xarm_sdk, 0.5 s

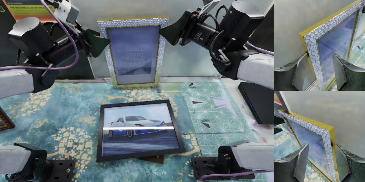R 375 -118 328, 70 70 11, 71 -68 -17, 51. L 368 110 302, 69 -71 15, -70 -71 -8, 51. Camera -79 -3 548, 63 -2 -78, -2 -100 1
right.set_servo_cartesian([374.6, -118.1, 327.6, -56.8, -78.0, -77.6])
right.set_gripper_position(503)
left.set_servo_cartesian([367.7, 109.8, 301.8, -26.8, -80.4, 161.6])
left.set_gripper_position(499)

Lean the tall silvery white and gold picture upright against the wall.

right.set_servo_cartesian([379.2, -94.8, 324.2, -61.2, -76.0, -66.1])
right.set_gripper_position(489)
left.set_servo_cartesian([381.5, 96.6, 304.4, -11.4, -80.8, 142.9])
left.set_gripper_position(491)
